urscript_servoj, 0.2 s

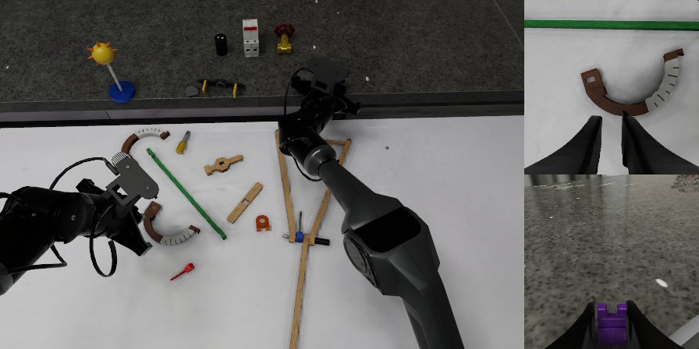R joints 28 149 -123 -84 56 105, 646 -217 117, 80 -53 -27, -55 -83 0, 17. L joints -16 90 -58 -5 40 35, 340 190 123, 39 -13 -91, -70 -68 -21, 14. Camera 91 -23 710, 48 -2 -88, -5 -100 0
servoj([0.4821, 2.6040, -2.1529, -1.4579, 0.9804, 1.8390]) # right
rq_move(211) # right
servoj([-0.2771, 1.5793, -1.0068, -0.0866, 0.6942, 0.6026]) # left
rq_move(219) # left

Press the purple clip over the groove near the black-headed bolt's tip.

servoj([0.4813, 2.5823, -2.1679, -1.4296, 0.9845, 1.7953]) # right
rq_move(255) # right
servoj([-0.2736, 1.5767, -0.9995, -0.1526, 0.6983, 0.6188]) # left
rq_move(156) # left
